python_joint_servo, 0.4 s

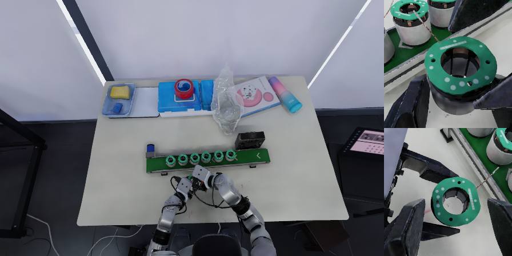R joints -46 -10 29 -4 0 70 43, 310 55 111, 28 65 -70, 91 -41 -1, 53. L joints -6 17 -12 -18 -7 37 -22, 312 63 74, 74 -51 -44, -57 -82 2, 44. Camera 51 51 1084, 46 1 -89, 0 -100 -2
right.servo_j([-0.810, -0.176, 0.505, -0.078, -0.004, 1.228, 0.749])
right.gripper.move(0.053)
left.servo_j([-0.105, 0.303, -0.214, -0.322, -0.116, 0.652, -0.378])
left.gripper.move(0.044)

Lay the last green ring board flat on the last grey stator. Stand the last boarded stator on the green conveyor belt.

right.servo_j([-0.569, -0.477, 0.348, -0.494, 0.046, 1.317, 0.885])
right.gripper.move(0.054)
left.servo_j([-0.106, 0.322, -0.192, -0.319, -0.124, 0.650, -0.398])
left.gripper.move(0.033)
